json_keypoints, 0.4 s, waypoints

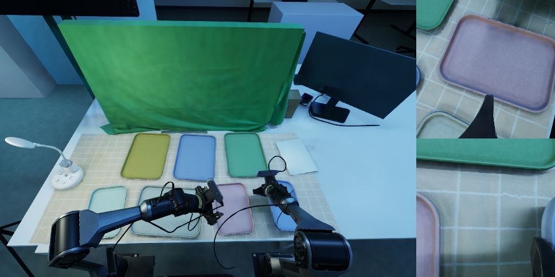R 305 -335 59, 48 -15 -87, 2 -98 19, 7. L 189 -79 167, 23 -56 -80, -91 -41 3, 76. Camera -43 -36 870, 63 -2 -78, 0 -100 2
{"right": {"points": [247.8, -316.8, 163.4, 304.7, -322.0, 57.0, 305.3, -348.1, 61.9]}, "left": {"points": [161.5, -11.9, 262.8, 145.2, -98.8, 168.6, 232.5, -59.7, 166.0]}}

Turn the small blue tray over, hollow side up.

{"right": {"points": [244.1, -315.8, 137.6, 297.2, -325.3, 29.9, 297.5, -344.9, 33.7]}, "left": {"points": [155.9, -0.3, 266.0, 142.8, -83.6, 168.0, 229.2, -41.5, 167.8]}}
